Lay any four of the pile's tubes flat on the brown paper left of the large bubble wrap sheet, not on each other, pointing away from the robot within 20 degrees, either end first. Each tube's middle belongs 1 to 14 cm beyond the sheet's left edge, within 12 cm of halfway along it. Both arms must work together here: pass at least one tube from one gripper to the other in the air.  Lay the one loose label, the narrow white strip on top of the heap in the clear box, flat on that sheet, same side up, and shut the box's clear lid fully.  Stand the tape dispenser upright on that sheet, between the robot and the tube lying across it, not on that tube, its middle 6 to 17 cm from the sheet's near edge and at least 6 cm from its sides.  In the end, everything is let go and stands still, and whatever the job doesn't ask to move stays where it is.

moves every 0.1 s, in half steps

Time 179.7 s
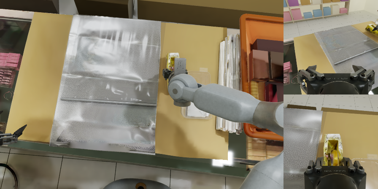C571 R534774377501580560600500498054e601674288 L390736314538558572588501453102e377704172

R495464509
R502496500
R502496502
R503496504
R500496502
R500496502
R500496502
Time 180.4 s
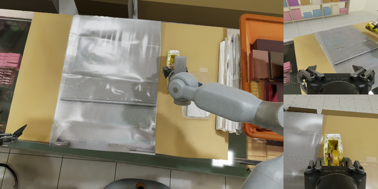C571 R534772377501579561600500498054e602672288 L390736314538558572588501453102e377704172

hold
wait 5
R481498495502490500490e498498500
R428494476506468499490e492488503
R364496437508440501490e483476509
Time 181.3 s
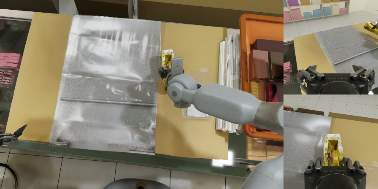C571 R524770375491577564599500514054e601671288 L390736314538558572588501453102e377704172

R317506381506416499490e473466512
R309516324501404496490e468460513
R333526282495402495490e467458511
R377532267491410495490e471460508
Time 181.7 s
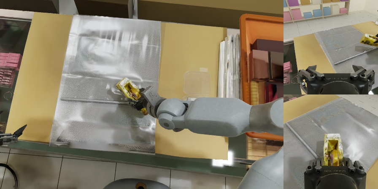C571 R487772341454576546569498573054e595664290 L390736314538558572588501453102e377704172

R430532296489428494490e477466505
R470524363491456493490e484480502
R492512445495484497490e492492501
R500506486
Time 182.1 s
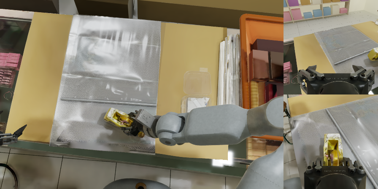C571 R480775318446579529547500588054e593660290 L390736314538558572588501453102e377704172

R502504498
R502504498
R501504496
R501504496
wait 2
R500510498
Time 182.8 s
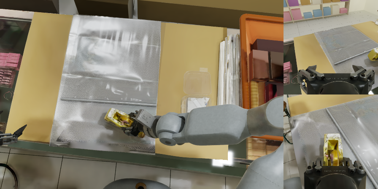C571 R481775318446579529547500588054e592660291 L390736314538558572588501453102e377704172

R500520498
R500526500
R502528502
R502522502
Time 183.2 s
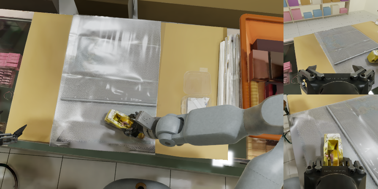C571 R481780318446579528547500588054e591662292 L390736314538558572588501453102e377704172

R502518500
R500510500
R500506500
R500502502500500500523
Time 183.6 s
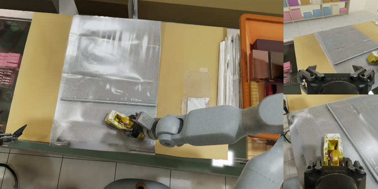C571 R481782318446579528547500588055e591664293 L390736314538558572588501453102e377704172

R500502502500500500523
R500502500500500500520
R502502498500500498506
hold
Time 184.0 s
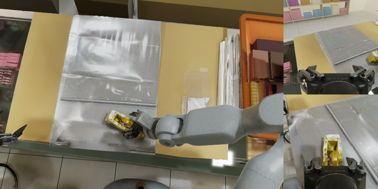C571 R481781318446579529547500588076e591664293 L390736314538558572588501453102e377704172

hold
hold
R505472495
R511442494
R510422499
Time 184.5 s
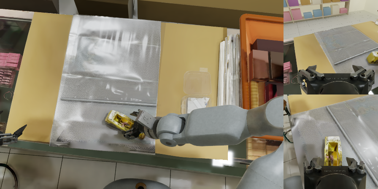C571 R482775317446580528547500588076e593659290 L390736314538558572588501453102e377704172

R508422499
R504452499
R500482502
hold
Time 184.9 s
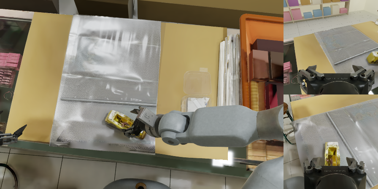C571 R482767317446579529547500588076e597653285 L390736314538558572588501453102e377704172

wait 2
R539508519499506494500e514492486
R635524565495522482500e542472454
R752532605490542471500e570454413
R685518578493532479500e551468434
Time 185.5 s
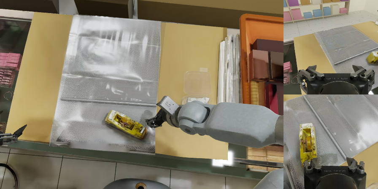C571 R512771329462587532560497580076e605648275 L390736314538558572588501453102e377704172

R711508558489540481500e553472422
R767508532479552483500e567472391
R701502531488540490500e551484420
R646498503489532496500e537492434
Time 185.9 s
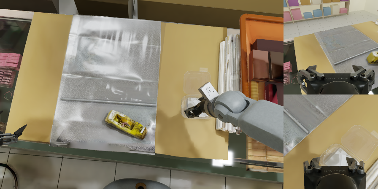C571 R552773333478593530579499561076e614644260 L390736314538558572588501453102e377704172

R616500489490526497500e528496445
R577500499496516499500e517498465
R516498500
hold
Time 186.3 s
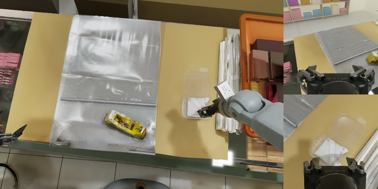C571 R564772333481594528584500554076e617643254 L390736314538558572588501453102e377704172

hold
hold
hold
R500510502500500500460
R498518502500500500460
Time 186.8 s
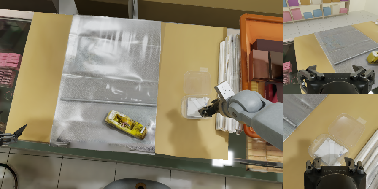C571 R564773333481594529584500554066e617644254 L390736314538558572588501453102e377704172

R498524502500500500461e472482530
R496522503500500500480e465476535
R500524500500500498491
R498522500
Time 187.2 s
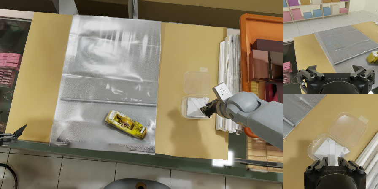C571 R563778333481594529584500554027e613641260 L390736314538558572588501453102e377704172

R496522501
R497520505e478496527
R495518507e476494528
R499520504
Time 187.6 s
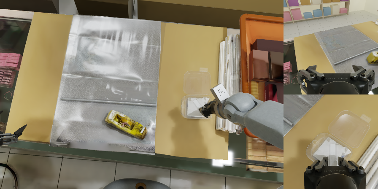C571 R562781334481594529584500554027e610642264 L390736314538558572588501453102e377704172

R499520504
R497518505
R495514505
R495512505
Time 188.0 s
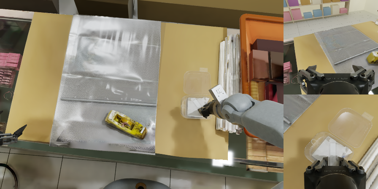C571 R562785334481594529584500554027e609643267 L390736314538558572588501453102e377704172

R497510505
R498508502
R498504502500500500474
R498504500500500500474
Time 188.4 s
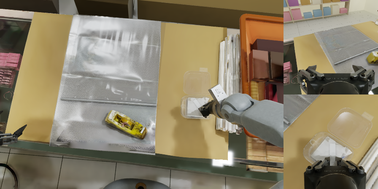C571 R562786335482594529584500554017e609644267 L390736314538558572588501453102e377704172

R498504498500500500484
R498504498500500500487
R498502498498500500487
R498502498498500500487
R498494498
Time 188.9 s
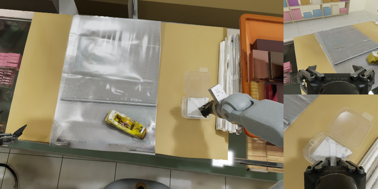C571 R562786335482594529585500553014e609644267 L390736314538558572588501453102e377704172

R498486498
R498462498
R498440502
R501456504e491468479
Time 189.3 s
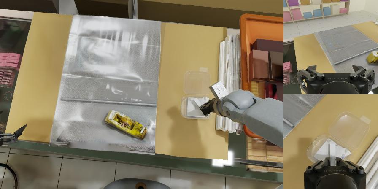C571 R562778335481594528584501554014e609640264 L390736314538558572588501453102e377704172

R500484502e491482495
R504500497
hold
hold
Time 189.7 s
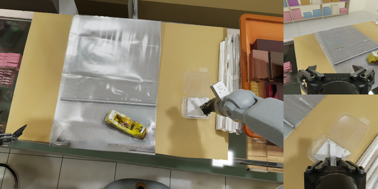C571 R562778335482594528584501554014e607639265 L390736314538558572588501453102e377704172

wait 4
R496500515502502498490e494502511
R480500555507504493490e475508538
R446502601511508490490e450522576
R401506628511512492490e428540603
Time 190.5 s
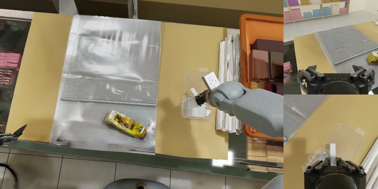C571 R558778345487594533587495549014e603640271 L390736314538558572588501453102e377704172

R353514627509514495490e410560616
R308524601504514501490e400578616
R280532560497514508490e396590602
R289534521492514511490e405590581
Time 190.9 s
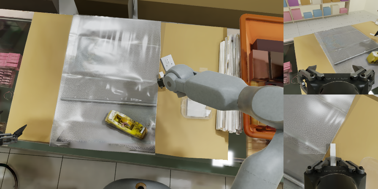C571 R519782366492593536593494537014e582655294 L390736314538558572588501453102e377704172

R321530494490510512490e421578556
R387520486491506509490e452552531
R452508493495502505490e482522513
R492502499
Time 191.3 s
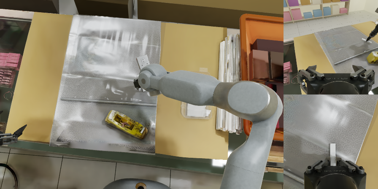C571 R500786364489594532594500533014e573664301 L390736314538558572588501453102e377704172

R500500500
hold
hold
R498508498
R498514498
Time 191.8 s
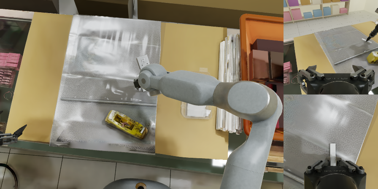C571 R500786364488594532594500533014e573665301 L390736314538558572588501453102e377704172

R500512500e514532502
R500508500e518534501
R500504498500502502527
R500502500500500500527
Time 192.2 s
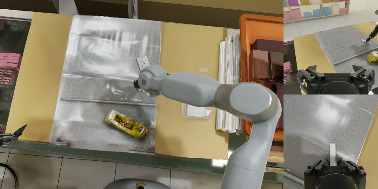C571 R500788364488594532594500533026e575669301 L390736314538558572588501453102e377704172

R500500502500500500522
R500500502500500500506
hold
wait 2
R500470500
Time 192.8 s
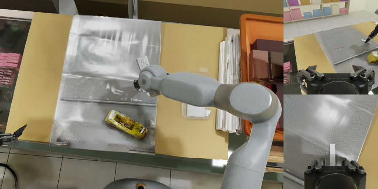C571 R500788364489594531594500534040e575669301 L390736314538558572588501453102e377704172

R500442500
R499452504
R501482504e510500497
R504500497e508508499
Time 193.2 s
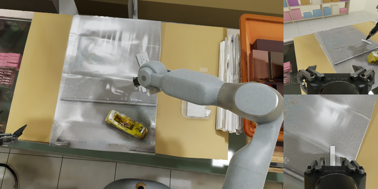C571 R499781364488594532594500534040e576666300 L390736314538558572588501453102e377704172

hold
hold
hold
R510500497e504492497
R527498488506502499500e508468489
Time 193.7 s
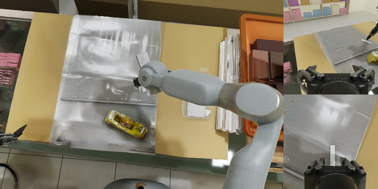C571 R500781364488594533594500533040e577664299 L390736314538558572588501453102e377704172

R551496476512504498500e517438475
R577496457512504498500e521418465
R597492443512504500500e525406452
R608488438512508502500e526406444
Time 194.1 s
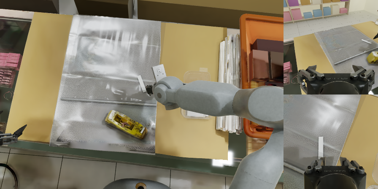C571 R515779356488590542596499529040e581650292 L390736314538558572588501453102e377704172

R602486435510510503500e522416444
R582486440507508503500e515434451
R553490458502506502500e510460468
R526494482e504482485
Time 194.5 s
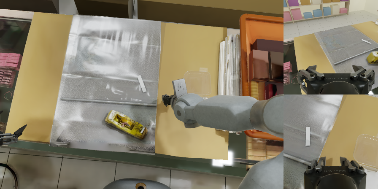C571 R529776347489588547597500524040e584638284 L390736314538558572588501453102e377704172

R506498497
hold
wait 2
R528502498504502499500e513498492
R590510483512506496500e542498472
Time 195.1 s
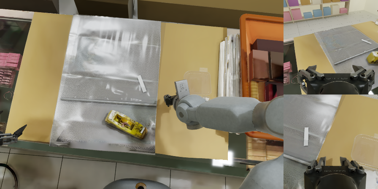C571 R533776347489586550597498523040e587637282 L390736314538558572588501453102e377704172

R646518448518512497500e577500448
R651522409516514502500e591504432
R611520391511514508500e583508433
R558512415505510509500e556508451
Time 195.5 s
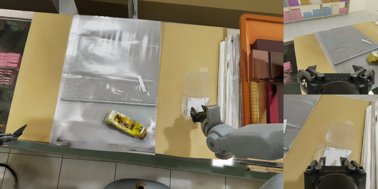C571 R558779333492579561599499515040e601638271 L390736314538558572588501453102e377704172

R520506457501504506500e525504476
R503500490
hold
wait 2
L502500502e496498503
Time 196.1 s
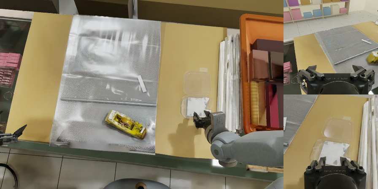C571 R559779329491579561599500514040e604639269 L390736314538558572588501453102e377704173

L508500511500504498500e489496510
L517500522502508498500e477492524
L523502531501512496500e467488535
L530504540501516494500e458482546
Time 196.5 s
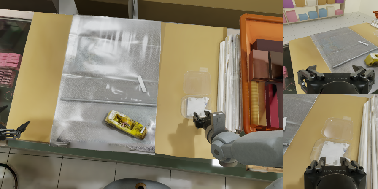C571 R559779329491579561599500514040e604639269 L394736319544556570584500446102e372702178

L539506549501518494500e452478560
L547510556501520492500e448474570
L555512561501522492500e446472585
L560518564499522492500e447470597
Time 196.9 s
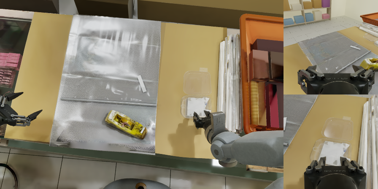C571 R559779329491579561599500514040e604639269 L404737329556553564576497435102e362697191

L570522567499524490500e451468610
L577528570497524490500e457466623
L583536571497522490500e465466634
L591540572497522490500e476466643
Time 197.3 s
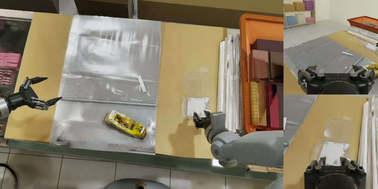C571 R559779329491579561599500514040e604639269 L424742345572548550561490422102e353690220

L597548567495522493500e490468651
L601554566493522495500e505470657
L606560561493520495500e519474659
L612562561495518497500e535480657
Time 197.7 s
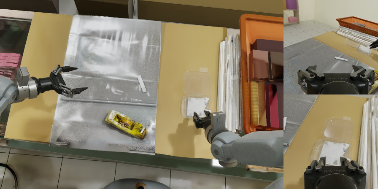C571 R559779329491579561599500514040e604639269 L447753357582545536547484413102e355684252

L611566553496518501500e550478652
L616566548498518500500e566484650
L617568544500516500500e579490642
L618572535500516502500e592494632
